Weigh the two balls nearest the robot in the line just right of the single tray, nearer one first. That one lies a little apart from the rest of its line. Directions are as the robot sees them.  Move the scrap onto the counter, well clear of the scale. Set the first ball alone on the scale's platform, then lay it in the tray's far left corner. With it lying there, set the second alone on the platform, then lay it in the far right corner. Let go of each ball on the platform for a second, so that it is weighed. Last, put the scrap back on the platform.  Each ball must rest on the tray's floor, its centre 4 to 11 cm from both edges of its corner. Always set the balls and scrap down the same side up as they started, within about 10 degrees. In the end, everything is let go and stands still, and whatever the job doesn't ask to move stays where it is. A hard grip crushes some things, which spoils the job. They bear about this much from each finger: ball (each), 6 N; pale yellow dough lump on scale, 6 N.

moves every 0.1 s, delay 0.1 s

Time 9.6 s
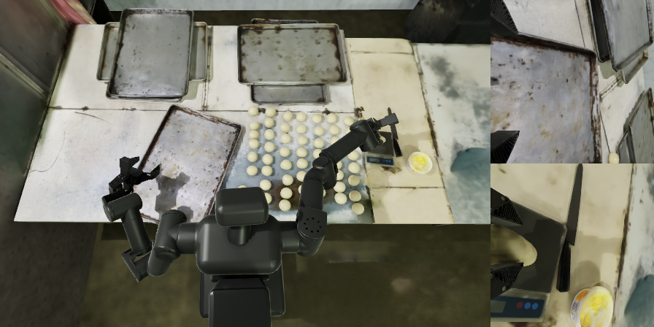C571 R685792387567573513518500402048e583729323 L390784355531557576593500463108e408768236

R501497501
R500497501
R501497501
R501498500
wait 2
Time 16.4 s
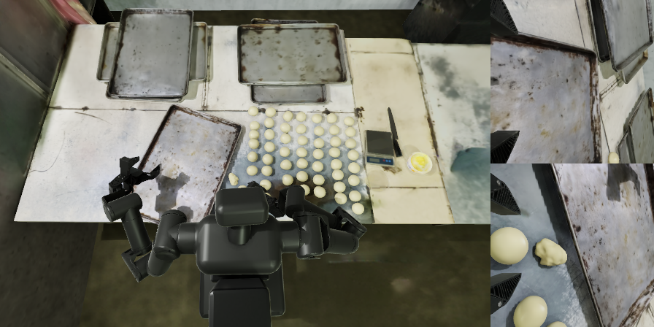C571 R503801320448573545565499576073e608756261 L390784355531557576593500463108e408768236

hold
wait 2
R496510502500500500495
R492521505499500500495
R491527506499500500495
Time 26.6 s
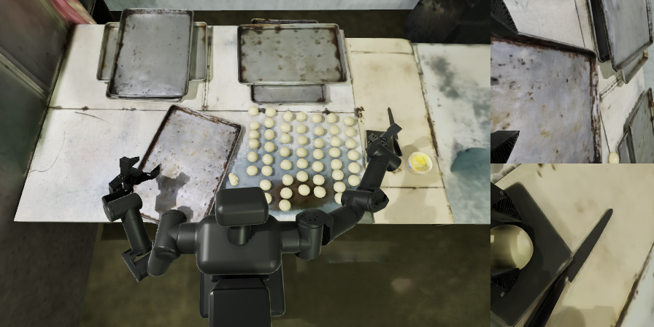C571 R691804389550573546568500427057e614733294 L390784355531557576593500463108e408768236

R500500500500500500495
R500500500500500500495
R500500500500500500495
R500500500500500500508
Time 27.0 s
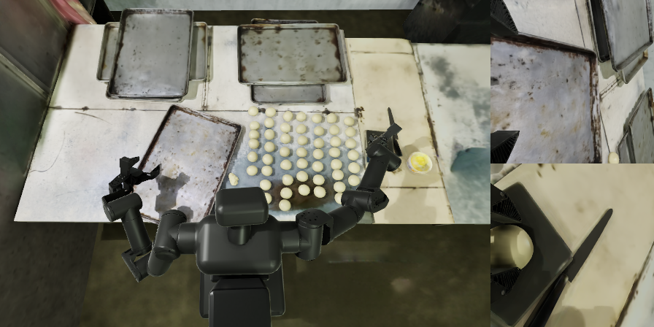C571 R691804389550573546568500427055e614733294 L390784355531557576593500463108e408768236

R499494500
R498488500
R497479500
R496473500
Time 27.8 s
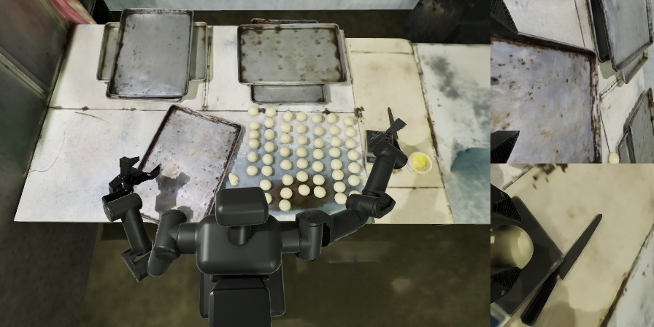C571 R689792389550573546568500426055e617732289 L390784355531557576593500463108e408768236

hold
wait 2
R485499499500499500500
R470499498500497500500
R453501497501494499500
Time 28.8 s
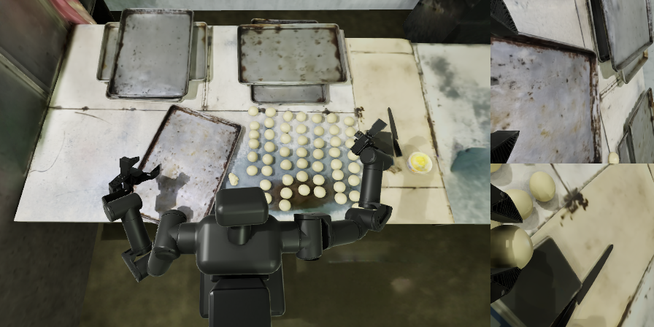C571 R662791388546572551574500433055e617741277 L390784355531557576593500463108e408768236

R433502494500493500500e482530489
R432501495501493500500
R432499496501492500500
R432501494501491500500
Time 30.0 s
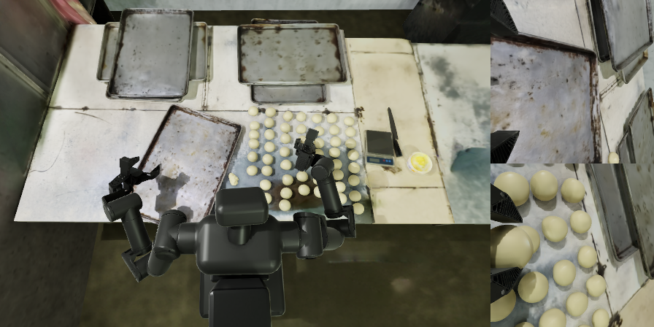C571 R582792382523571566594500467055e599763269 L390784355531557576593500463108e408768236

R432500487500486500500
R432501486500485500500e477513505
R431501487500484501500e476513506
R431501486500484501500
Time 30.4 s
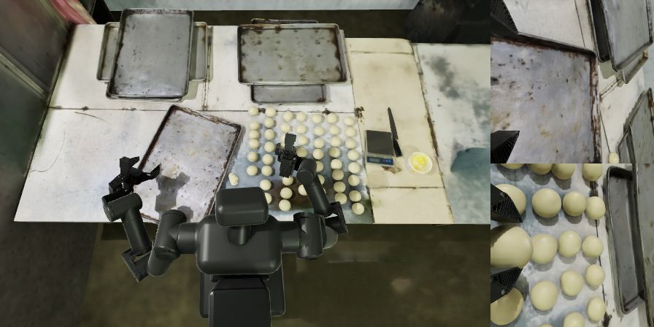C571 R555794377510572569599499487055e592768271 L390784355531557576593500463108e408768236

R433500485501484501500
R432500483501483501500
R432501483500482500500
R432501483500482500500
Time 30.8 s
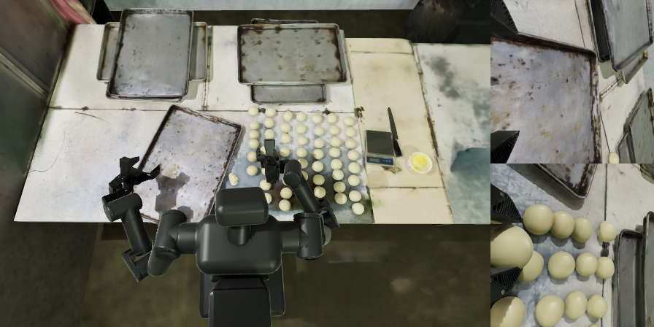C571 R528795372493572569600500510055e584771275 L390784355531557576593500463108e408768236

R434501484500482500500e472506514
R434502483500482500500e472504516
R433501483500483500500
R434502482500483500500
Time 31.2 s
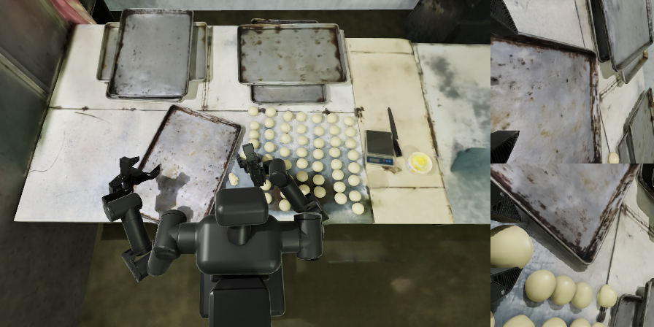C571 R502796366476572565594500534055e575772282 L390784355531557576593500463108e408768236

R433501482499482500500
R434501482500482500500e478490530
R434500484500482500500e479487533
R439505484501483499500
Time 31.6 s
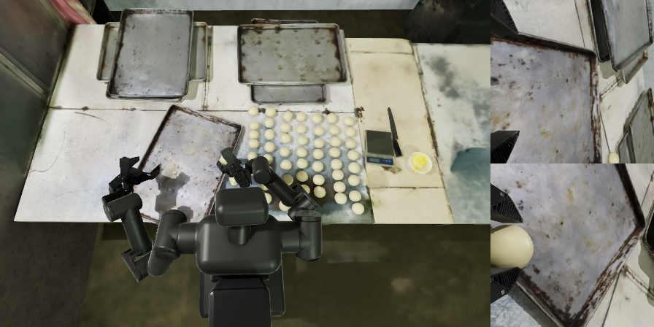C571 R475797360461573556582501557055e565771291 L390784355531557576593500463108e408768236

R441507485501484499500
R458519488500489499500
R474528494500493499500e497492512
R490529497500497499500e506494508
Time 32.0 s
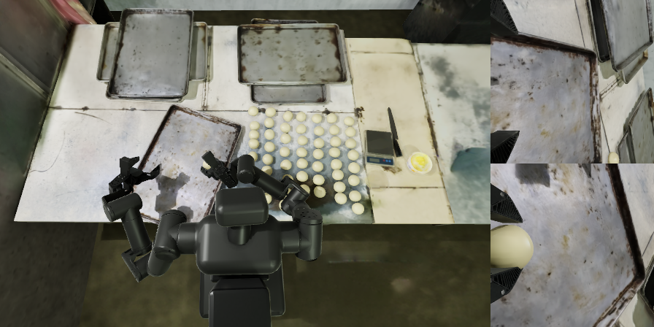C571 R454803355451573548570501571055e558767299 L390784355531557576593500463108e408768236

R499523500
R501515500
R500512499
R500507500
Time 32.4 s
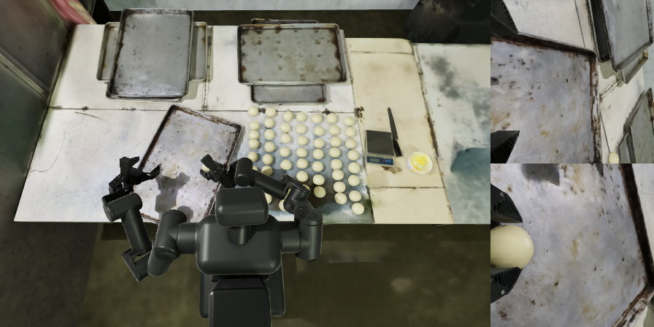C571 R453811355451573547569500572055e559766300 L390784355531557576593500463108e408768236

R501504499e503498503
R500501500500500500518e504496505
R500500501500500500518
R501499501501500500514
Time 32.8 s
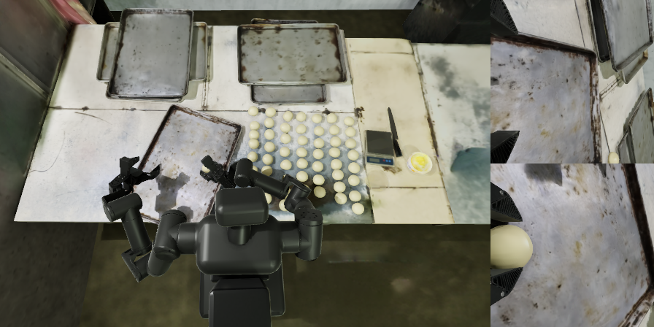C571 R452812355450573547569500572062e560766301 L390784355531557576593500463108e408768236

R501500500500500500506
hold
hold
hold
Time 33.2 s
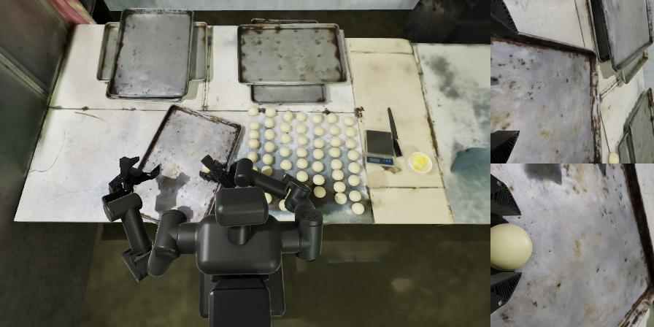C571 R453812355451573547569500572072e560765301 L390784355531557576593500463108e408768236

hold
R502489499 L500500500500500500495
R504478497 L500500500500500500495
R507465498 L500500500500500500495
R509459497 L500500500500500500495
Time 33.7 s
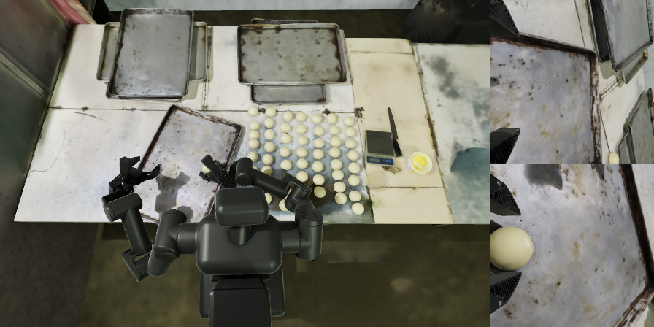C571 R454807353451574546569500572072e562765301 L390784355531557576593500463105e408768236

R527469498 L513503500499500500495
R544481499501499501500e543494499 L526507499498500501495
R560497500e558492491 L542512498496500501495
R563502500501499500500 L550514498495500501495
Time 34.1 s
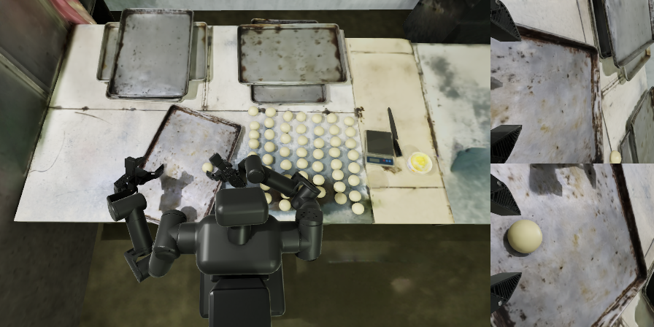C571 R467797351450573546568501573072e572763300 L396785355529559575593500464099e410768235

R564505499501499500500 L560514498495501501495
R564506499501499499500 L563515498495501501495
R563505498 L566516498495501501495
R562505498500499499500e555473466 L566516498495501501495
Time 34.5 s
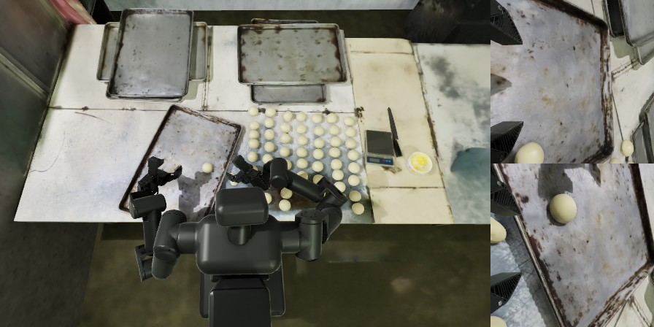C571 R491799349449573545566500575072e596756291 L417792353526565571594501465093e415771234

R554505498e546473467 L566514498495501500495
R547505499 L564513499495501500495
R535504498500499500500 L555511499496501500495
R527503498 L548508500497501500495
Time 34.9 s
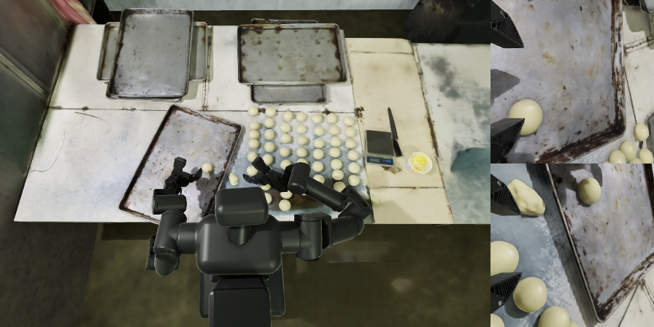C571 R511801348448573544565501576072e613746280 L441798351524571566594500466087e421774238

R514502498 L535506500498501500495
R505501499 L528504500498501500495
L514503499498501500495
L510502499498501499495e500500500
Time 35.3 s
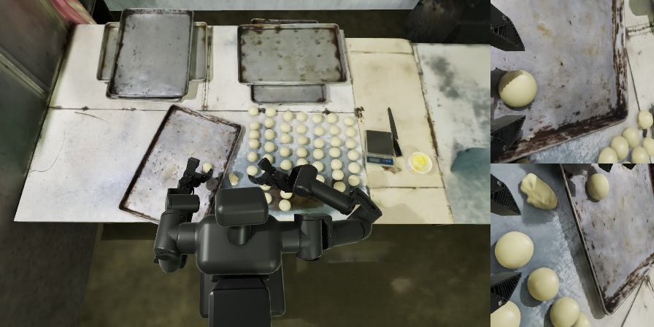C571 R516802347448573544565500576072e618740277 L452801350523573565594500466081e428776241

L503501500499500500495e494499499
Le493498498
Le493498498
Le493498498
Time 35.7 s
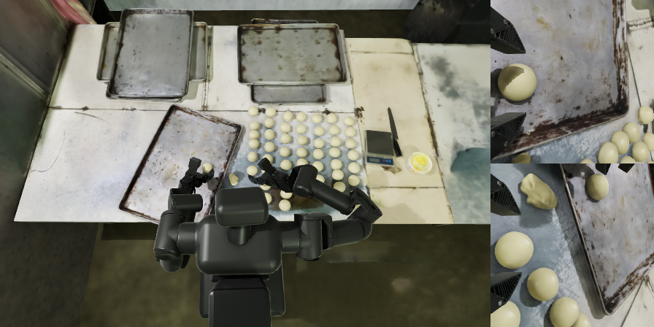C571 R516801347448573544565500576072e618740276 L454801350524573564594500465076e430777241

Le493498498
R496510504500500500495 L501511504499500500495
R493521507500500500495 L502521508499500500495
R492528506499500500495 L501525509500499501495e519500493
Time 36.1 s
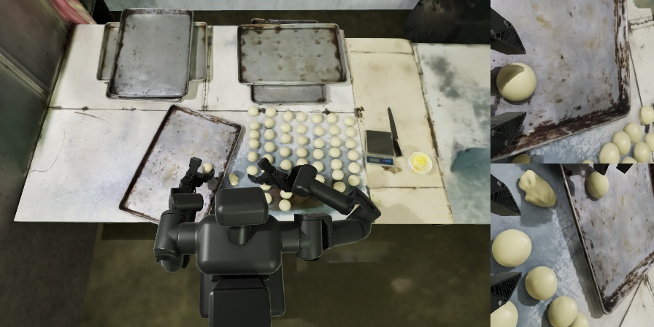C571 R515803349448573545565499576070e617742277 L454803352525573564593500464073e432777241

R492527506499500500495 L501526507500499500495e517500493
R493521504 L501521505499500500495
R494515502 L499515504499500500495
R497508502500500500495 L499506503500500500495
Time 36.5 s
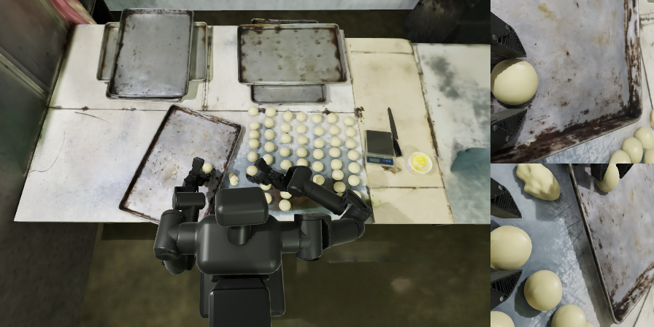C571 R513812351448573544565500576065e613747277 L455812354524573564594500465067e436777239

R499504500500500500495 L499502501500500500495
R500501500500500500495 L499500501500500500495
R500501500500500499495 L499500501500500500495
R500502500499500499495 L499500500500500500495
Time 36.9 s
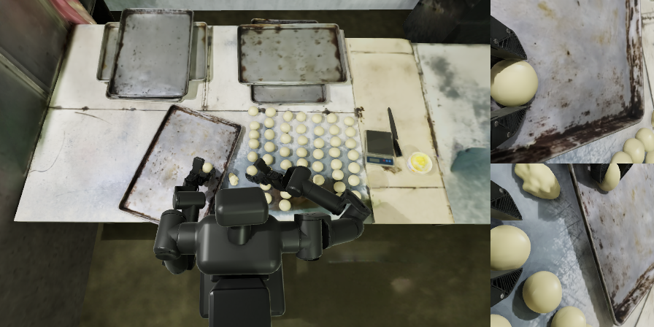C571 R512813351448573544565500576060e612748278 L455813355524573563594500465061e437777239

R499501500499500500495 L499500500500500500495
R500501500500500500495 L500500500500500500495
R501501500500500500495 L500500500500500500495
R501501499500500500495 L500500500500500500495
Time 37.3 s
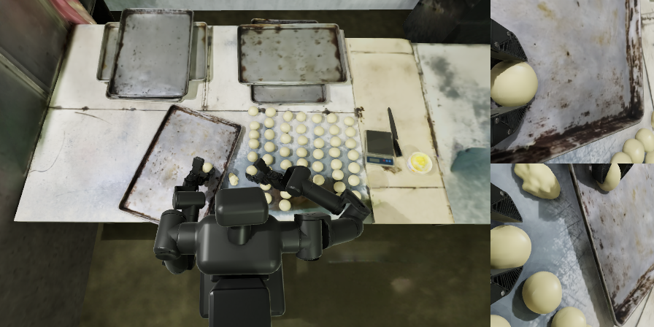C571 R512813351448573544565500576056e612748278 L455813355524573563594500465057e437777239

R501501499500500500495 L500500500500500500495
R501501499500500500508 L500500500500500500508
hold
hold
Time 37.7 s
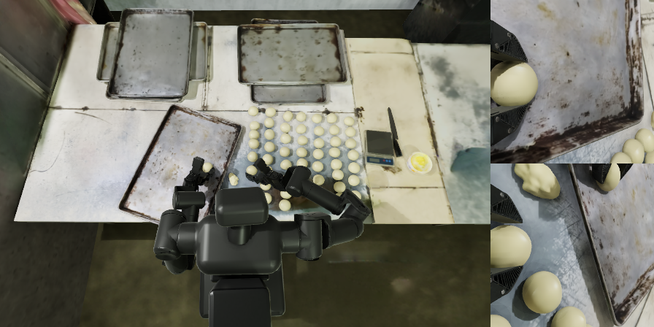C571 R512813351448573544565500576054e612748278 L455813355524573564594500465055e437777239

R501495500 L500494501
R502488500 L499488502
R503479502 L498478504e484502515
R503470506 L497472506e481502521
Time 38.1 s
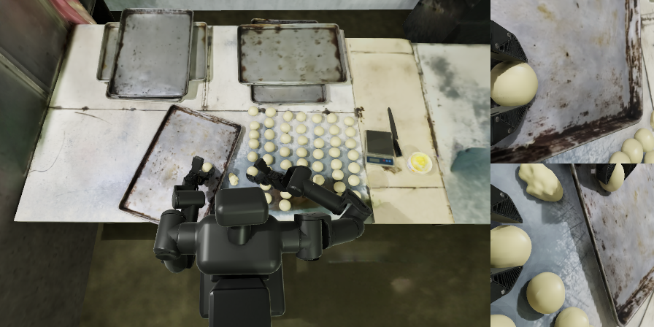C571 R513812350448574543564501576054e613747278 L455811355524574563594499465055e435778242

R504469507e503495502 L496470508
R503470507e502497502 L498472507
R500481504 L501484504
R499491503 L506494502
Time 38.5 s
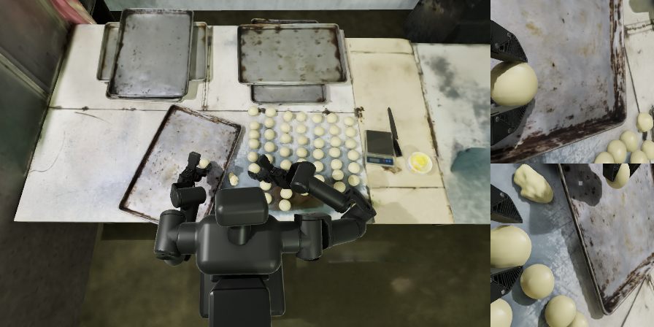C571 R515802351448574543564500576054e614745278 L453801357524573564594500465055e433779249

R499496503 L503498501
R499496502
R498496502
R498496502
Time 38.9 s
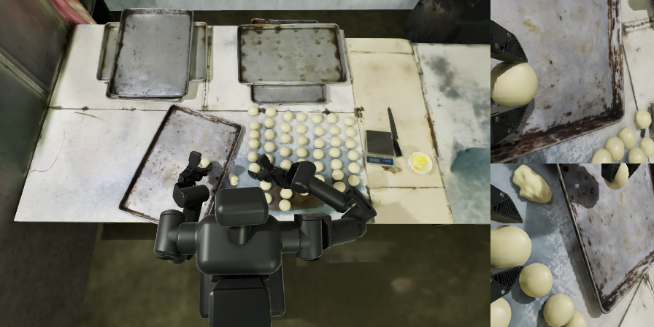C571 R515802351448574544565500576054e615745278 L454800357524574563594500465055e435779250

R499497502
R499497502
hold
hold
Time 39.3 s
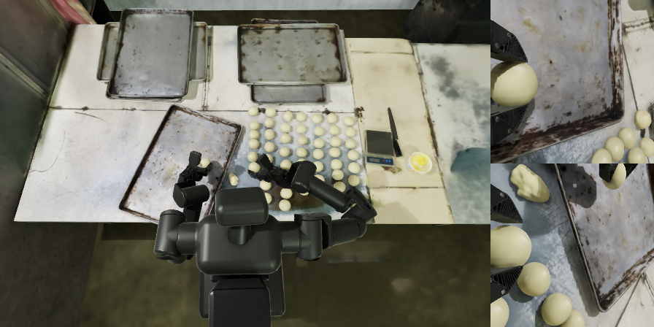C571 R515801352448573544565500576054e615744278 L454800357524574563594500465055e436779251

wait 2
R517497506500508500500 L491500513500498500500
R535494512500516500500 L482500525500495500500
R549495515500520499500 L471500539501492501500
R553495514499521499500 L467500546501491501500
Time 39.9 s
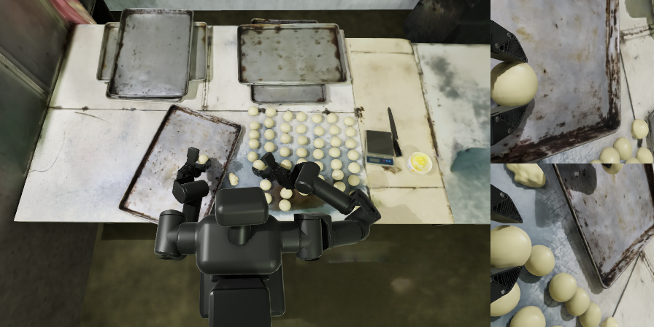C571 R523798355455572552575500566054e618741275 L450800364522573564595499469055e437779257

R556496515499522499500 L463500551500491500500
R558496516500522499500e514480479 L461499553500490500500
R561498515499522499500e513478480 L460498554501490501500
R564499515499522499500 L462498554501490500500
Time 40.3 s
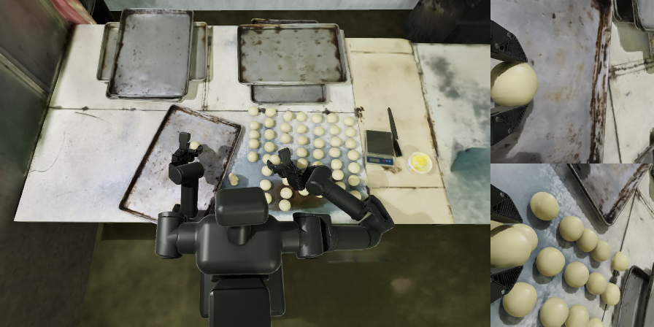C571 R545795361472572563592500540054e624732267 L436801384512574567598500482055e439778274

R568499516499521499500 L462499553500490500500
R568500515499521499500 L462498553500490500500
R570501515499520498500e506478490 L462498553501490499500
R568503513498519498500e501501484 L462498553501490499500
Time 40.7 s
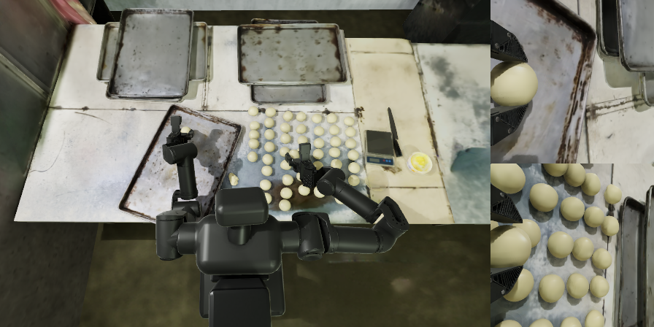C571 R571793367492572569599501511054e628719263 L422801406503573568600501495055e441771293

R570503513499520499500 L463500550500491499500
R569501514500519500500 L466501548500492499500
R569502514500518500500 L476512534500494500500
R570501515500517499500 L485522522500496499500
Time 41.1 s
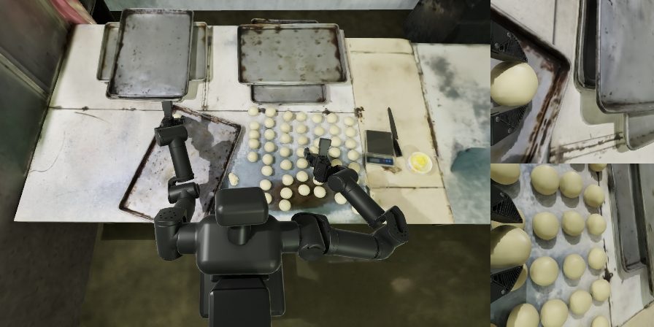C571 R598793372510573568599501485054e628721257 L409802426494573568600501507055e439761309

R569502514499515499500 L493525508e488497502
R569501515500515500500 L496519503e486501497
R569500515500514499500 L495513500
R569502514500514499500 L499513498
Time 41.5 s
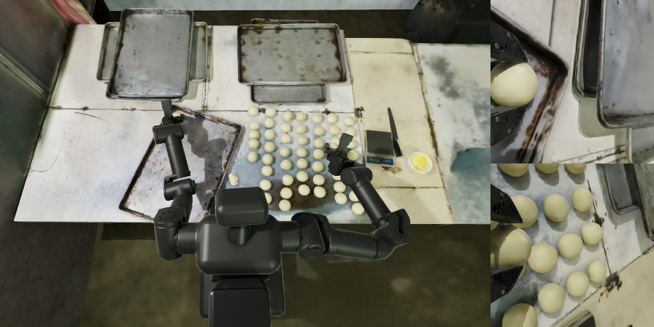C571 R622793376523573564594501466054e628721258 L407809430493573568599499510055e436758312

R569502513500514499500e500494516 L499507499
R569503513499514499500e499497519 L499504499e489502495
R568501514500514500500 L499502500500499500518e487502495
R569498516501513499500 L496502498500500502518
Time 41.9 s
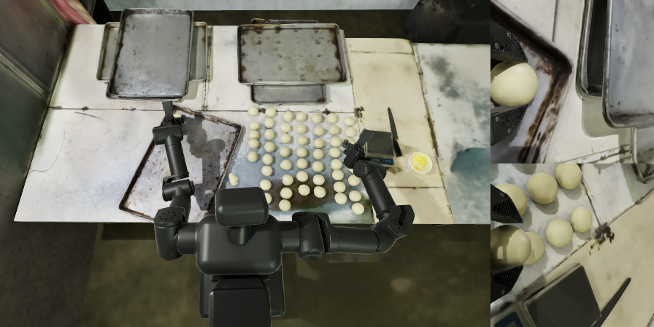C571 R652795381536574557585500447054e628720265 L407812430494573568599499510057e434758311

R566498516501513500500 L499501499500500501514
R561499516501514501500 L499502498500500500505
R552497515501512500500 L500491497e489501496
R542498512501509500500 L500482495e487501495
